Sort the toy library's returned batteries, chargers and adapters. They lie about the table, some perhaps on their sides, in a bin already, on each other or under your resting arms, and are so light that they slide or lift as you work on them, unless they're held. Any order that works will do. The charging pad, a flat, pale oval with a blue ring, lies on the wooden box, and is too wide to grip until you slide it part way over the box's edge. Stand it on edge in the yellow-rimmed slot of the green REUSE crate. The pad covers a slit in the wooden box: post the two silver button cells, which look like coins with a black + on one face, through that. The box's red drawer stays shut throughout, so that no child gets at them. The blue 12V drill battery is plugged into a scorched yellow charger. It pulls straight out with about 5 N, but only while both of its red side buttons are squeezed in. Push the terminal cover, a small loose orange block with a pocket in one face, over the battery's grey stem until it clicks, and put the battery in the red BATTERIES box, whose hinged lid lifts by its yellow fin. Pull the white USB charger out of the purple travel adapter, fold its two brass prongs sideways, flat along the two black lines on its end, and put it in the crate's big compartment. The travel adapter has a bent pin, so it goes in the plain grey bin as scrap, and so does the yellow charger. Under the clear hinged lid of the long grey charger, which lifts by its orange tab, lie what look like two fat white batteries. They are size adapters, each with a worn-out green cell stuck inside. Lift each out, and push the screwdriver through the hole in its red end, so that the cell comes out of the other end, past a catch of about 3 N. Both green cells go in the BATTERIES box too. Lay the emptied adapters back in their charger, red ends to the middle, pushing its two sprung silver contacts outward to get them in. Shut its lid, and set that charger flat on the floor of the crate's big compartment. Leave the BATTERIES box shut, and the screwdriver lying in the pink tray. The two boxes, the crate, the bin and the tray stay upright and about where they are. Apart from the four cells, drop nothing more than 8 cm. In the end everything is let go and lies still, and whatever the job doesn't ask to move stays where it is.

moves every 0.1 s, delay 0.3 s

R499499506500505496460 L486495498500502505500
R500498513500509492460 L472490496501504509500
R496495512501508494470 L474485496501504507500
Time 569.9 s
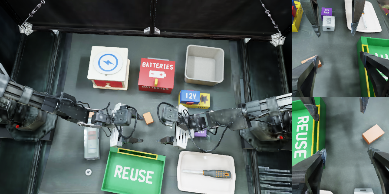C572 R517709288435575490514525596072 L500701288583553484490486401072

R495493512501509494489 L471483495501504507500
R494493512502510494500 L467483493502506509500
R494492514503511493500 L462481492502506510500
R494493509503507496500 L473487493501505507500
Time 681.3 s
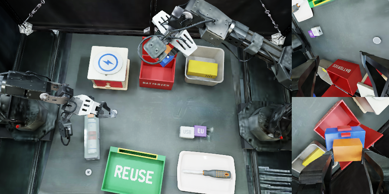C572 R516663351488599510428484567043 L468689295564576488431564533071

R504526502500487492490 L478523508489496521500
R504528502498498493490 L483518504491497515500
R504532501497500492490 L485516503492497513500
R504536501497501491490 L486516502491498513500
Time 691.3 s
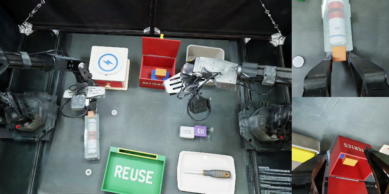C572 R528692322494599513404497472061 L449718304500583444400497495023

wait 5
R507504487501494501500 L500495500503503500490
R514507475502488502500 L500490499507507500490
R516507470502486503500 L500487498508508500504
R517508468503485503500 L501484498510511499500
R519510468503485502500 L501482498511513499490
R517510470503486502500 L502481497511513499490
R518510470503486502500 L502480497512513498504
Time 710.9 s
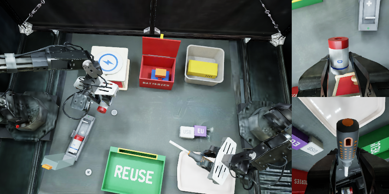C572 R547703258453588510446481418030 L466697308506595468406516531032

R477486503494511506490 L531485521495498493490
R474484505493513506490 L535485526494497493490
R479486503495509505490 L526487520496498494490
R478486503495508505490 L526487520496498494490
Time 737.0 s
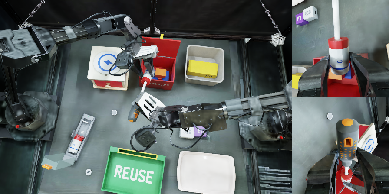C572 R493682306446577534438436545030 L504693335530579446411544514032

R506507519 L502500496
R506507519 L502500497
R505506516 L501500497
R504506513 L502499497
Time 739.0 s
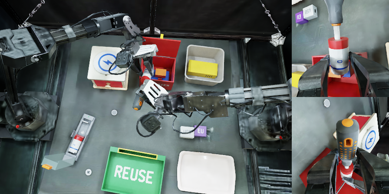C572 R496685317445576534438435545030 L504693335531579447411544513032

R501502502 L501500497
R501502502 L502500497
R501502501 L502500498
R501502501 L502500498
R501502501 L501500498
R501502501 L501499498
L501501498
R501502501 L502500497
R501502501 L501499498
R501502501 L501500498
hold
L501499498
hold
L501499498
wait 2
R497497488 L501499500
R493493477
R490490467 L500501501
R487488461 L499501504
R485486455 L498503507
R484486456 L499502508
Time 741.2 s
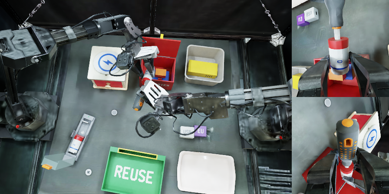C572 R497685316447577535439436547030 L505693333531578446412544514032

R484487456 L499502507
R485487457 L500502508
R498490478501499502490 L501501507
R512492498 L501501508
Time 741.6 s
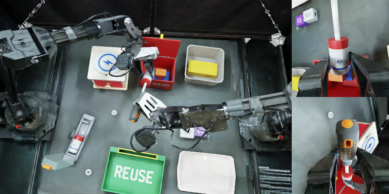C572 R493681304448577535438437547030 L504693333529579446411544515032

R520494517500500503490 L497500503
R523492526500500504490 L492500499501498501490
R522494528500500503490 L489500496
R523494528500499503490 L482497489502499503490
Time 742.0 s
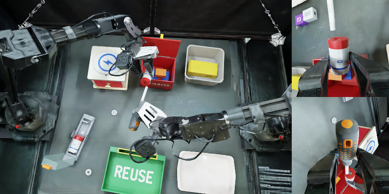C572 R495681299448578536438437547030 L504693334530579446411544515032

R523495527500499503490 L474497483502499505490
R522496525500499503490 L471497479502499506490
R520498523 L470497475502500506490
R519498521500499502490 L469498474502500506490
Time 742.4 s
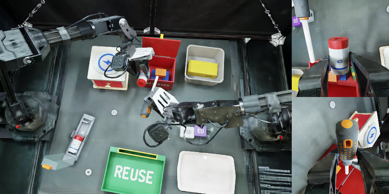C572 R504680311447577537441436549030 L499692332528581448410541515032

R518498521 L468498473502500506490
R510497512 L479501482501499505490
R502497503 L478504482501500505490
R498498496 L473505479501500507490
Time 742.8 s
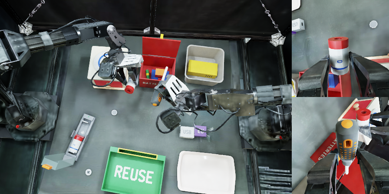C572 R512680319447576537442435549030 L489690325524584450408536516032

R496498495501498502490 L468504475502501508490
R496498495 L479505482501501505490
R496497494501497501490 L478508482501502506490
R495498493501497501490 L472511480501502508490
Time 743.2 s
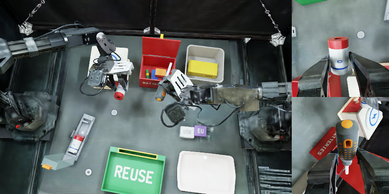C572 R516680324447576538443435550030 L479689317518586453406529517032

R495498493500497501490 L468511475502503508490
R495497493500497501490 L478509481501502506490
R496498494501497501490 L478512482501503507490
R495497494501497501490 L473516480501504508490
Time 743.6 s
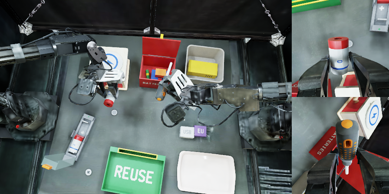C572 R516680324447576538443435550030 L471690312513588455405524519032

R495497494501497501490 L468517475501505509490
R495497494 L479513483501503507490
R495497494 L478515484501503508490
R495497494 L474517481502504509490
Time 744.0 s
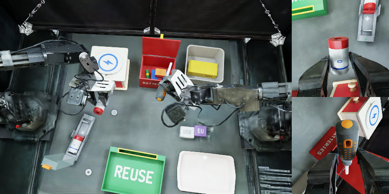C572 R516680324447576538443435550029 L461692304504590457404516524032

R495497494 L468520476502505510490
R495497494 L478516483501504507490
R495497494 L481516486501504507490
R495497494 L480517487501503507490
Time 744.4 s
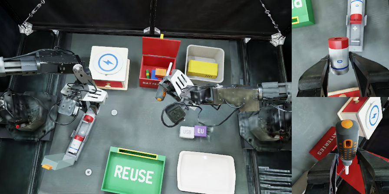C572 R516680324447576538443435550029 L454695299497591459405510528032

R495497494 L479518485501504508490
R496498494 L482516487501503507490
R495497494 L485514490501502506490
R495497494 L490515493500501504490
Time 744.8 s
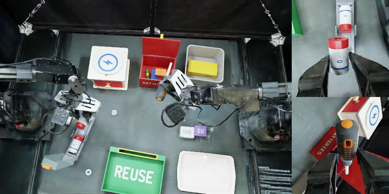C572 R516680324447576538443435550029 L445700292489592462406503534032

R495496494 L494516496500501504490
R495497494 L495516497500500504490
R495497494 L495516497499501504490
R495497494 L495516497499501504490
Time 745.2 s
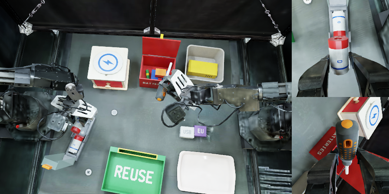C572 R516680324447576538443435550029 L441703289485592464407499536032

R495497494 L495517497499501504490
R495497494 L495515497499500504490
R495497494 L495512497499501504490
R496497496 L495510498499501504490
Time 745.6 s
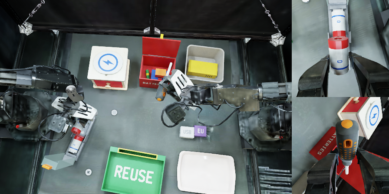C572 R516680324447576538443435550029 L441705289485592464407499536032

R496497497 L496509498499501504490
R497497497 L496509498499501504490
R497498497 L496508498499501504490
R497497497 L496508498499501504490
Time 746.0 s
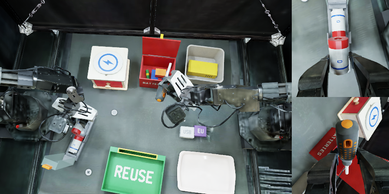C572 R516680323446575537443435549029 L441707289485592464407499536032

R497497497 L497508498500501504490
R497497497 L497508498500501504490
R497497497 L496508498499500504490
R497497497 L497508499499500504490
R497498498 L497507500499500504490
R497498498 L497508500499500504490
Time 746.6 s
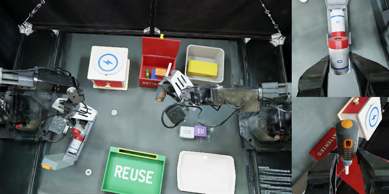C572 R516680323446575537442435549029 L441707288485592464407499537032

R498498498 L497507499499500504490
R498498499 L497507499499500504490
R498498500 L497507500499500504490
R498498500 L497507500499500504490
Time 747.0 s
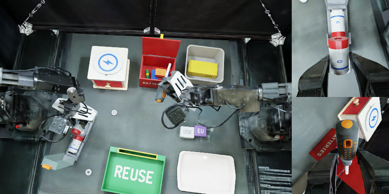C572 R516680322446575537442434549029 L440707288484592464407498537032

R498498500 L497507500499500504490
R498498500 L497507500500500503490
R498498500 L498507500500500503490
L498507500500499503490
L497507499499500503490
L496507500499500504490
L497507499499500504490
L497507499499500504490
L498507500500500503490
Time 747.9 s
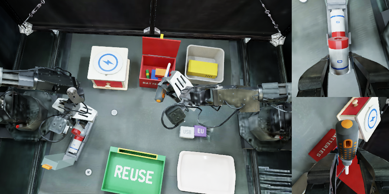C572 R515679322445575537443434548029 L440707288484592464407498537032

L497510499499500504490
L496513499498500504490
L496514499498500504490
L496512499498500504490
L496510500499500504490
L496509500499499504490
L496508500499499504490
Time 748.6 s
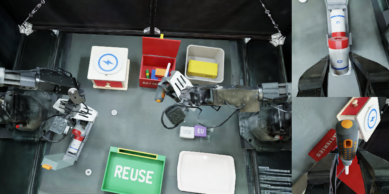C572 R515679322445575537443434548029 L441709288484592463407499538032

L496508500499499504490
L495508500499499504490
L495508500499499504490
L496508501499499504490
L497507501499499504490
L497507501499499504490
L496508501499500504490
L496508501499500504490
L497508501499499504490
L497507500499499504490
L497507500499500504490
L497507500499500504490
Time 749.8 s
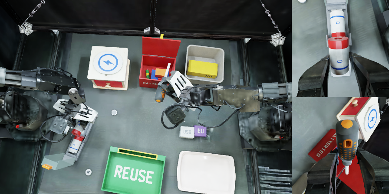C572 R515679322445575537443434548029 L440709288484591463407498537032

L497507500499500504490
L497507500499499504490
L497507501499499503490
L497507501499499503490
L497507500499499503490
L497507500500500503490
L497507500500500504490
L497507500499500504490
L497507501499500503490
L495509501499499505490
L494512500499500506490
L493513500499499507490
L495511500499499506490
L495509500499499505490
L495508500499499504490
L495508501499499504490
L496507500499499504490
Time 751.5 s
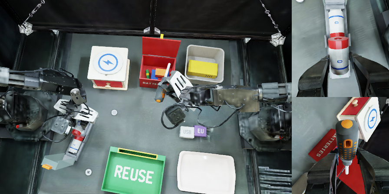C572 R515679322445575537443434548029 L440711288481591462407496537032

L496508501499499504490
L496508500499499504490
L496508500499499504490
L496508501499500504490
L496508501499500504490
L496507501499499504490
L496507501499499504490
L496507500499500504490
L496507500499500504490
L496507501500499504490
L496507501500499504490
L496507500499500504490
L497507500499500503490
L497507500499499504490
L496507500499500504490
L496507501500500504490
L497507501500500503490
L496507500499500504490
L496507500499499504490
L497507500499499503490
L496511500499499504490
L496515500499500504490
L496518500499500504490
L495518500499500504490
L495517501500500503490
L496515503501499503490
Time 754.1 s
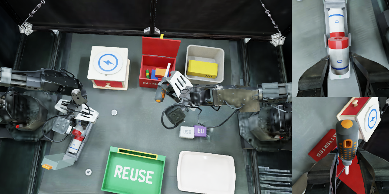C572 R515679322445575537442434548029 L440712288481591462407496537032

L496513504502499503490
L497512505503500503490
L496512506504500503490
L496512507505500503490
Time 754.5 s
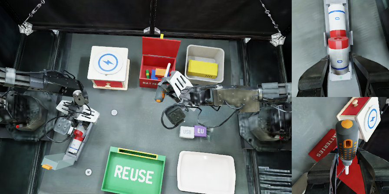C572 R515679322445575537442434548029 L440715288482591463407496537032

L495513504506500502490
L495513502507500501490
L495513501507501501490
L495514500508501500490
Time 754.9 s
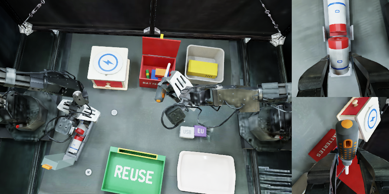C572 R515679322445575537442434548029 L441717290483593468407496536032

L495514500507500500490
L495515500507501500490
L495515501506500501490
L496515500505500501490
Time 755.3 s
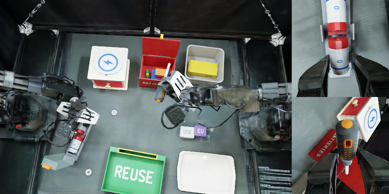C572 R515679322445575537442434548029 L441720290486596476407495536032

L495512500503500502490
L494510501502501503490
L493509501501501504490
L493509501501500504490
